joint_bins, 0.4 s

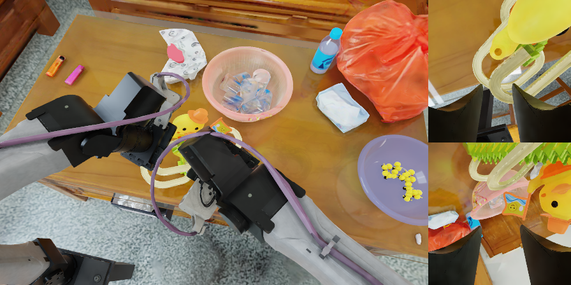R joints 55 93 77 -42 20 -109, 311 -21 196, 56 22 -80, 24 88 41, 53. L joints -33 85 73 -53 -7 -13, 275 146 160, 41 -13 -90, -32 -95 -1, 40. Camera 79 -38 705, 42 9 -90, 20 -98 0

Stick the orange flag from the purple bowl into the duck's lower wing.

128 128 128 128 128 127 154 125 119 140 106 126 126 118
